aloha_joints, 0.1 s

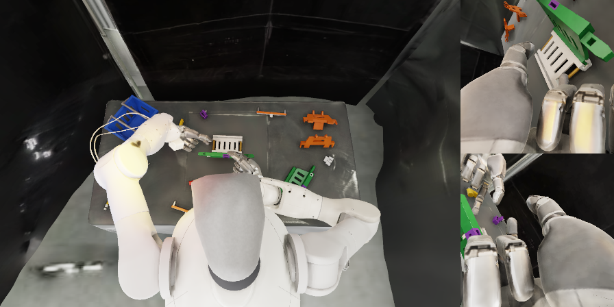R joints 41 -51 13 123 19 -51 20, 394 -4 181, 57 81 12, -30 7 95, 29, tips -48 -74 198, -45 -112 198, -25 -77 96, -5 -80 91, 13 -87 82. L joints 100 -21 -59 60 33 30 -22, 476 93 94, -38 -88 -30, 17 25 -95, 58, tips -53 63 198, -51 132 199, -25 77 98, -4 79 93, 14 85 83. Camera 47 2 1210, 32 -1 -95, -3 -100 0
[1.738, -0.368, -1.030, 1.041, 0.571, 0.532, -0.388, 0.61, -0.053, 0.063, 0.198, -0.051, 0.132, 0.199, -0.025, 0.077, 0.098, -0.004, 0.079, 0.093, 0.014, 0.085, 0.083, 0.724, -0.892, 0.223, 2.146, 0.334, -0.881, 0.350, 0.31, -0.048, -0.074, 0.198, -0.045, -0.112, 0.198, -0.025, -0.077, 0.096, -0.005, -0.080, 0.091, 0.013, -0.087, 0.082]

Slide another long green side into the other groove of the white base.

[1.739, -0.366, -1.029, 1.040, 0.569, 0.533, -0.387, 0.65, -0.053, 0.063, 0.198, -0.051, 0.131, 0.199, -0.025, 0.077, 0.098, -0.004, 0.079, 0.093, 0.014, 0.085, 0.083, 0.864, -0.989, 0.097, 2.194, 0.117, -0.849, 0.257, 0.34, -0.048, -0.074, 0.198, -0.045, -0.111, 0.198, -0.025, -0.077, 0.096, -0.005, -0.080, 0.091, 0.013, -0.087, 0.082]
